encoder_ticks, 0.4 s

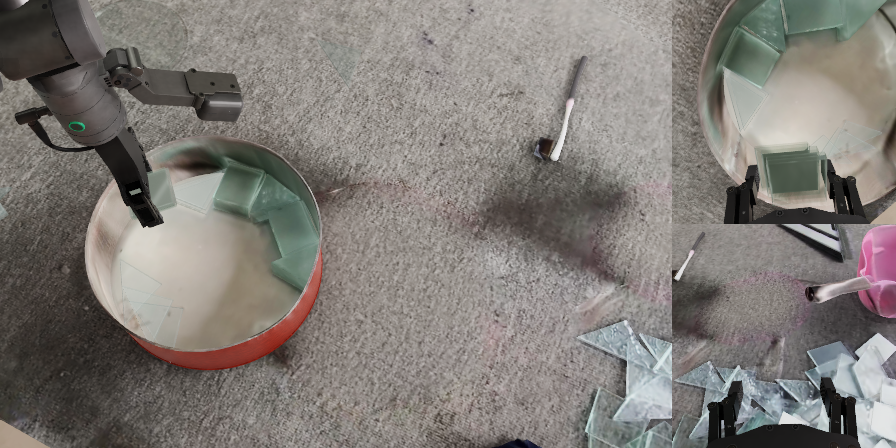R joints -5 16 23 -115 -8 55 47, 476 -321 147, 79 23 -56, 27 -96 -2, 72. L joints -105 74 117 -101 -44 64 -50, 368 367 121, 2 -10 -99, -71 -71 6, 60. Camera 135 10 826, 38 20 -90, 46 -89 0
1991,2230,2310,740,1952,2670,2583,72,850,2890,3378,897,1550,2779,1474,60

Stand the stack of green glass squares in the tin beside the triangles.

1991,2230,2310,740,1952,2670,2583,72,935,2790,3428,908,1053,2793,2023,19
